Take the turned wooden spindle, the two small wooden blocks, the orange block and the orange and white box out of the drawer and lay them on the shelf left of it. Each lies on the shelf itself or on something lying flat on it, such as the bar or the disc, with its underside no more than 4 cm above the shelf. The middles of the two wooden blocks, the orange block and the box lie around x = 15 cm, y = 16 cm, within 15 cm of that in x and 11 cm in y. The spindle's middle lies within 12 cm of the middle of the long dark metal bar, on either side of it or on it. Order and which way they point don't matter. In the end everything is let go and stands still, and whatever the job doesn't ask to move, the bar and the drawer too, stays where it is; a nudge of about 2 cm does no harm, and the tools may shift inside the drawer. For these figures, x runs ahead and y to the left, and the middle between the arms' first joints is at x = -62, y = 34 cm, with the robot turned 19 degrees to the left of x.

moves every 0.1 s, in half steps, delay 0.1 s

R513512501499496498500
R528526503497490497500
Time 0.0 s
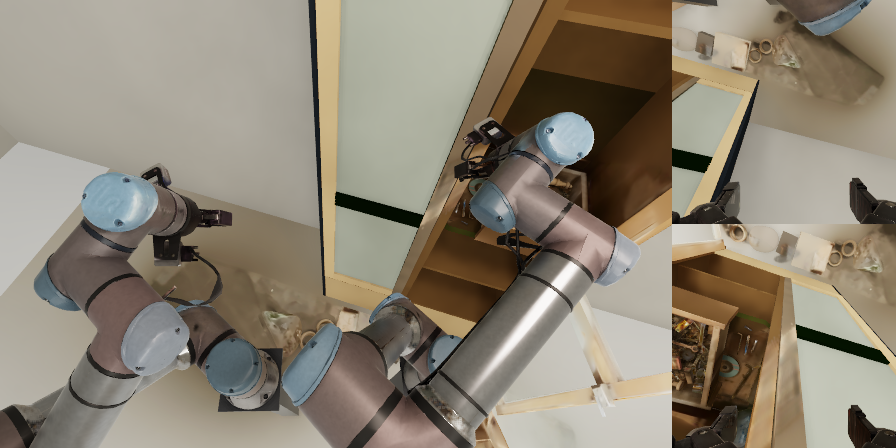C559 R585660380501588548400502499087 L429662347499589545400500498087

R562556506493478494500
R592584510490468493500
R623612516487454490500
R643630522485446487500
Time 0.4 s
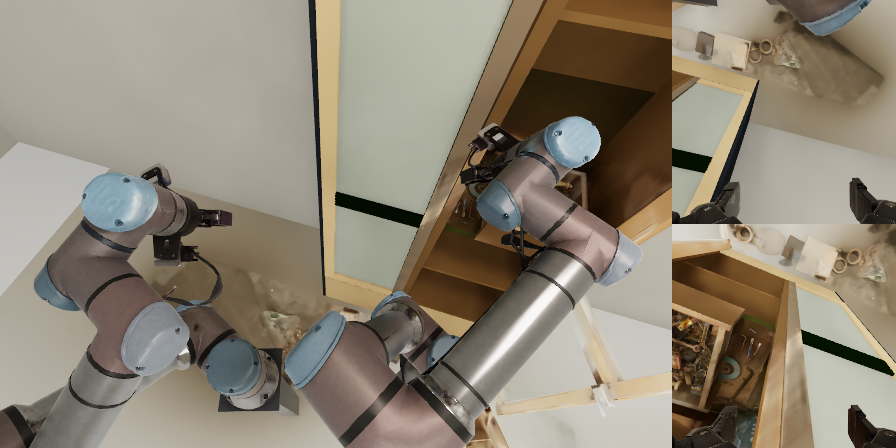C559 R591666381500589546400504492087 L429662347499589545400500498087

R658640535483438486500
R667644547482432484500
R670642563479428483493
R671638575479424481493
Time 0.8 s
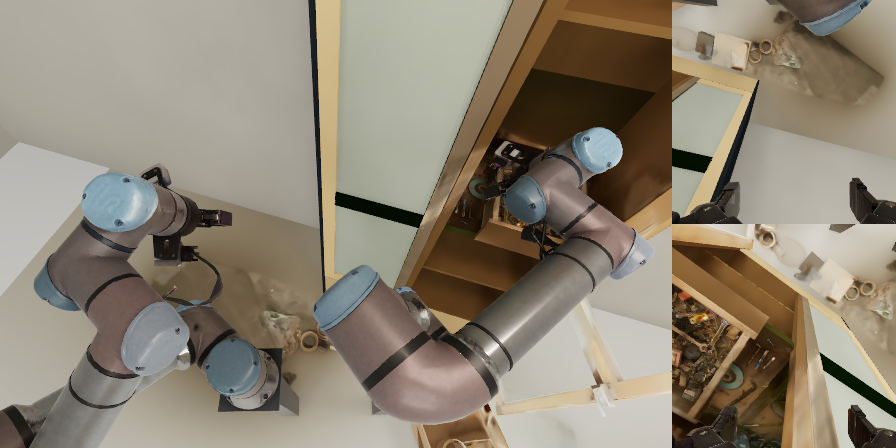C559 R609682385494592539406508467087 L429662347499589545400500498087

R670630593478420479487
R668624608476418480487
R663616623475416478486
R661610632475414478488
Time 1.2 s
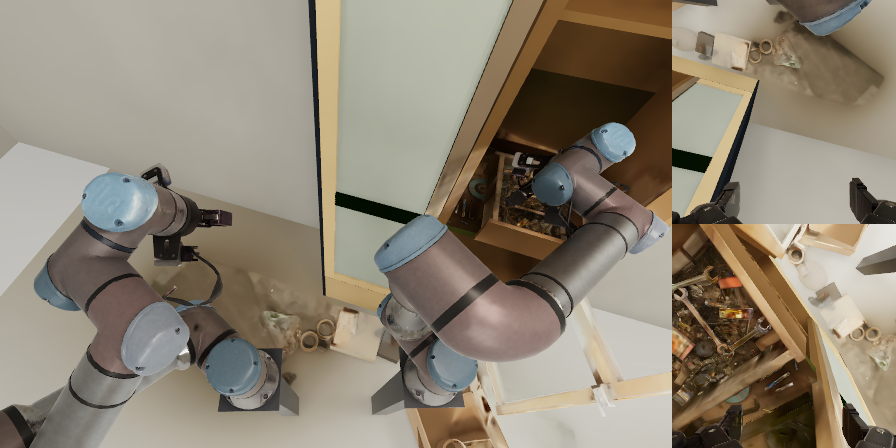C559 R630698395491596528422511438078 L429662347499589545400500498087

R658606640475414478486
R658604645475412478488
R654608642476416480489
R650614637477420482490
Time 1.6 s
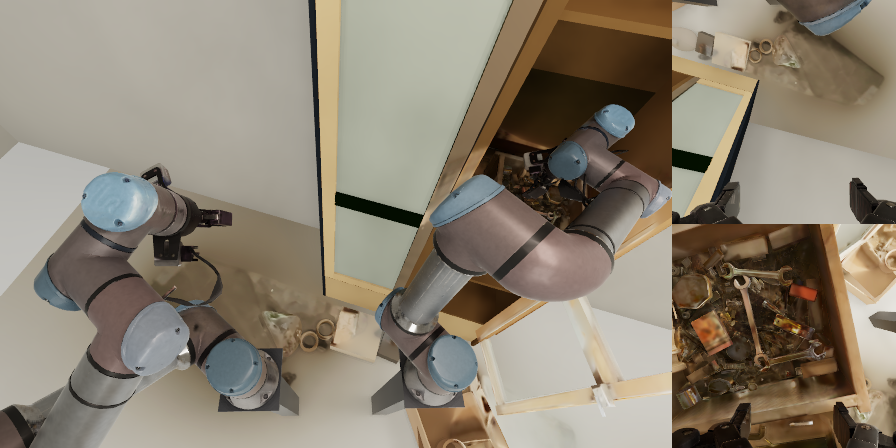C559 R649710412492599514451509413066 L429662347499589545400500498087

R636614619480432485494
R621612602483442486500
R598598579486456489500
R579584561490466491500
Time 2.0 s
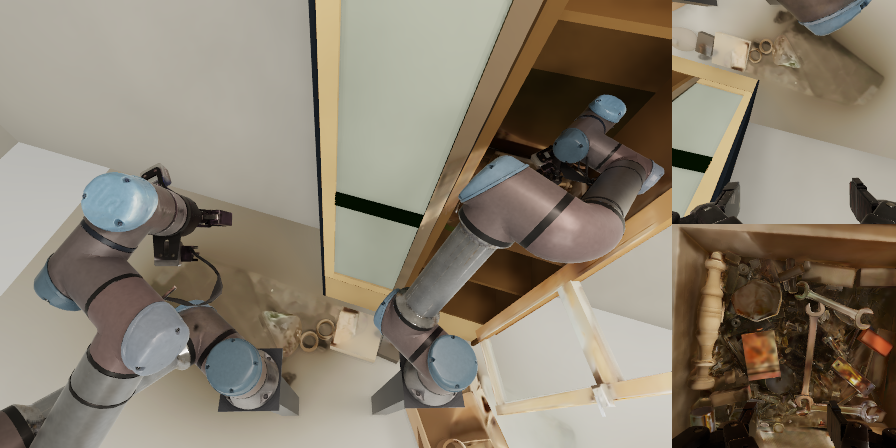C559 R666723426497600504479503402059 L429662347499589545400500498087

R559562544493478494500
R542546530496484495500
R526530519498490496500
R516518511
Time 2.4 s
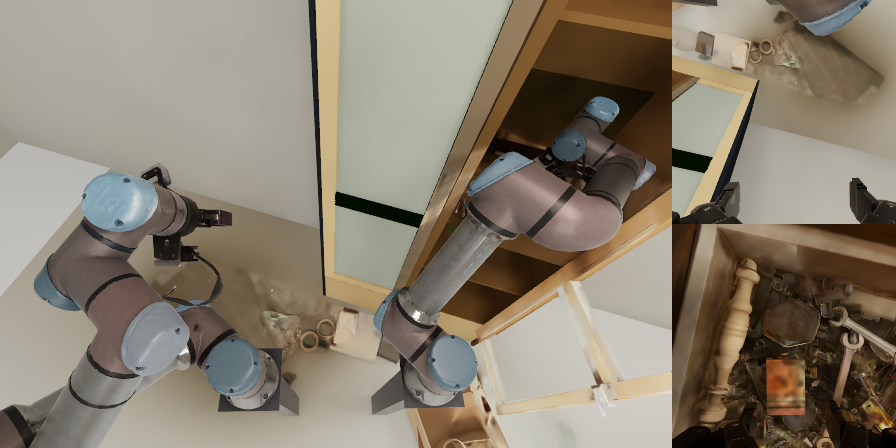C559 R674732432499600500490500400058 L429662347499589545400500498087

R510510507
R504504505
R503502503
hold
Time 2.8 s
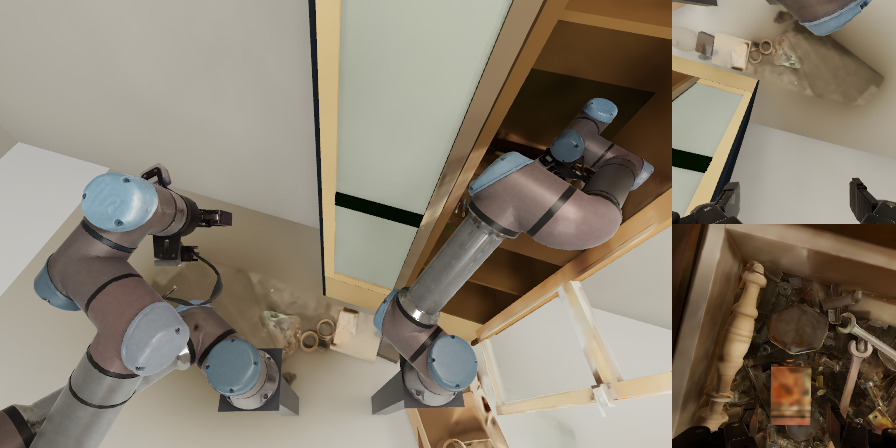C559 R675733433500600500492500400058 L429662347499589545400500498087

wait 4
R499516498
R499534498
R498554496
R497568497
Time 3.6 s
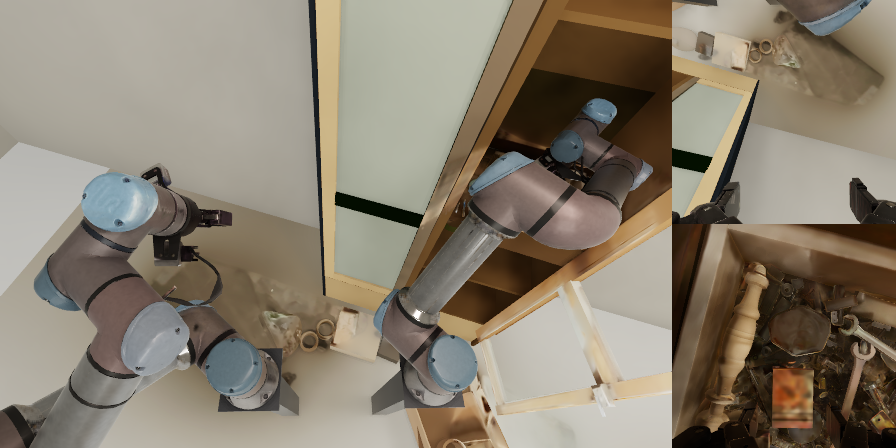C559 R676735434501600500492500400058 L429662347499589545400500498087

R497568497
R498562496
R498552496
R499544498
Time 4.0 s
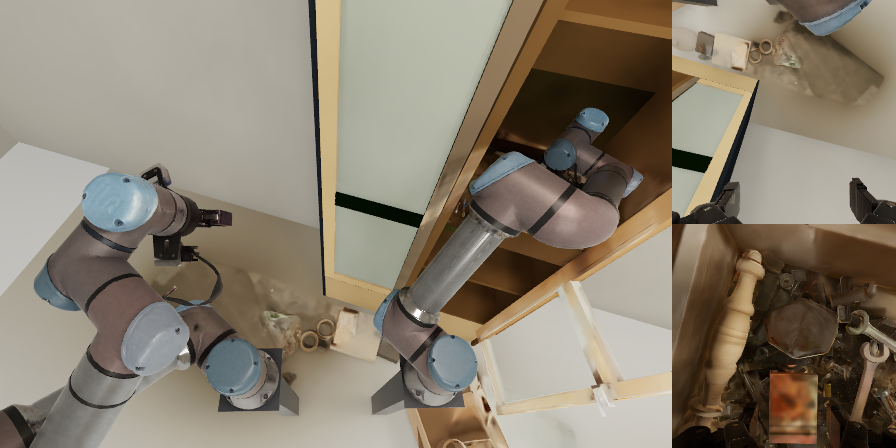C559 R675742433500600500492500400058 L429662347499589545400500498087

R499530498
R499520498
R499512498499500503460
R499506498499500503460
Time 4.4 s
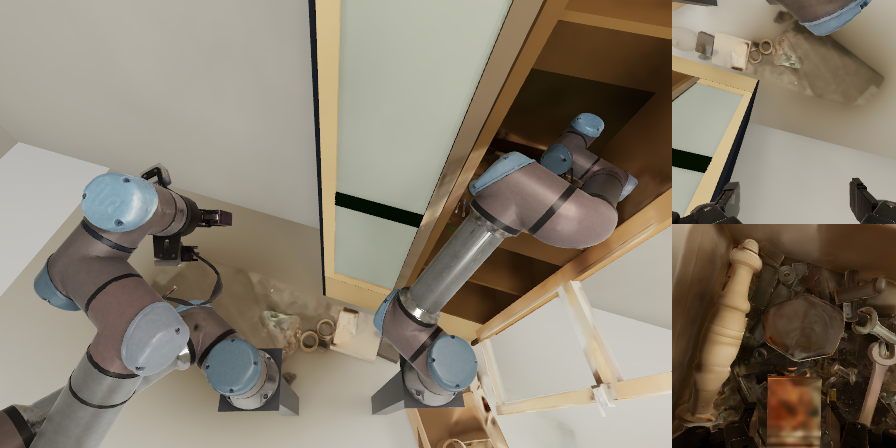C559 R675746433500600500492500400058 L429662347499589545400500498087

R499502498498500501460
hold
R500498500500500500460
R499498498500500500460
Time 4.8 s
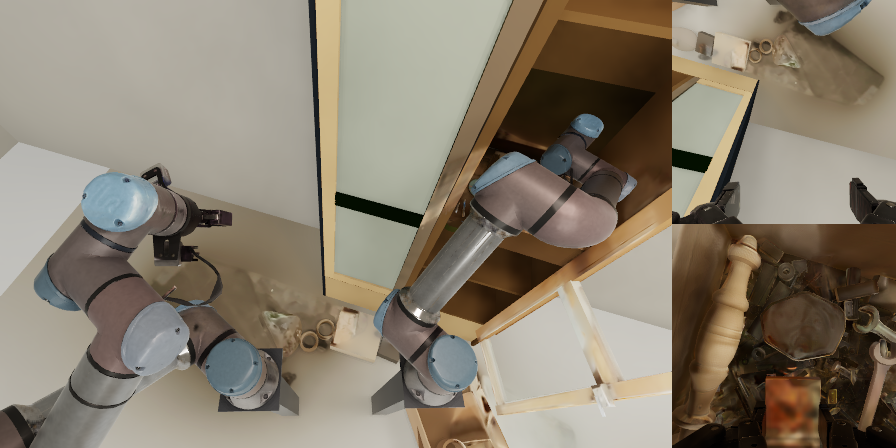C559 R675747433500600500492500400043 L429662347499589545400500498087

R500498500500500500460
R500482500500500500460
R500466500
R492428501500502500490
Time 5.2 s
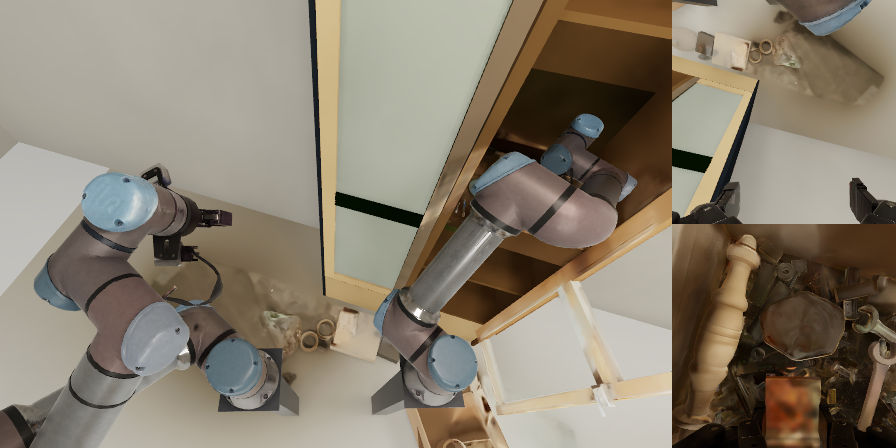C559 R675747433499600499492499400043 L429662347499589545400500498087

R485392506502504499490
R465380515502508499490
R443380525502510499490
R405402542502512499490
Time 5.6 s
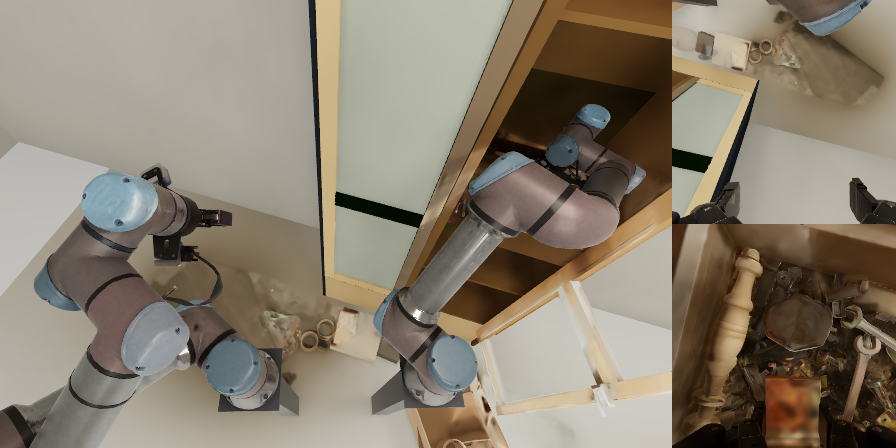C559 R673737434499600499491499400043 L429662347499589545400500498087

R372424556502516499490
R343444569502518499490
R320456577503520501490
R316468579501520502490
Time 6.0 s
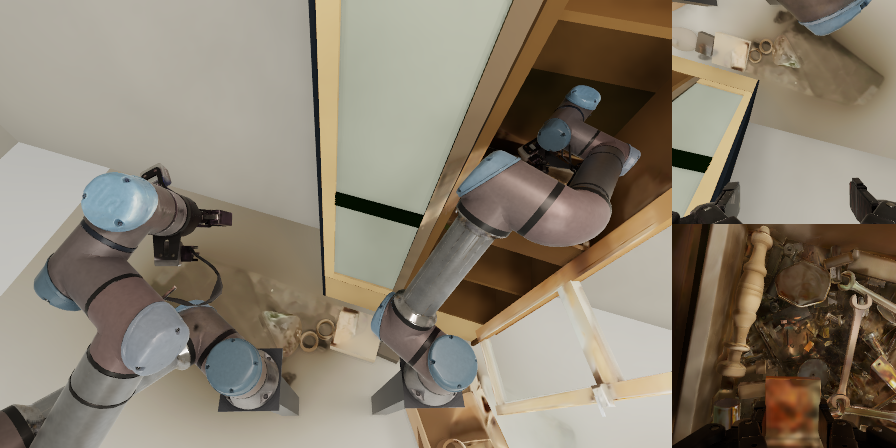C559 R660727440499600500485499401043 L429662347499589545400500498087

R315478577501520502490
R342506568501518502490
R366532557502516499490
R407578541502512499490
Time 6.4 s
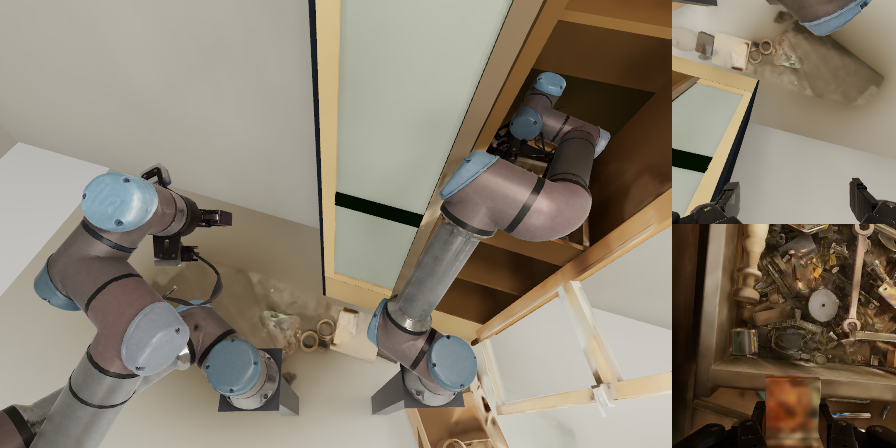C559 R639726449499600499476499403043 L429662347499589545400500498087

R441622526502510499490
R472648515500508500490
R490660507500506500490
R501646502
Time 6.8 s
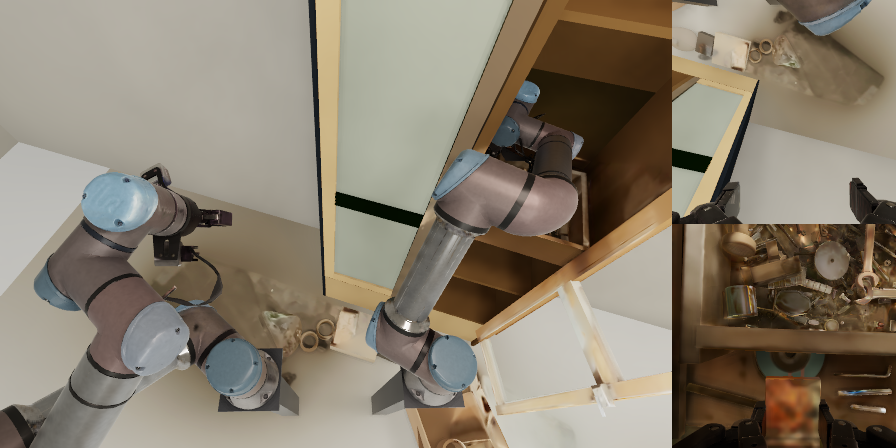C559 R630738452499600500472500404043 L429662347499589545400500498087

R504630498
R504602498
R504582498
R504560498
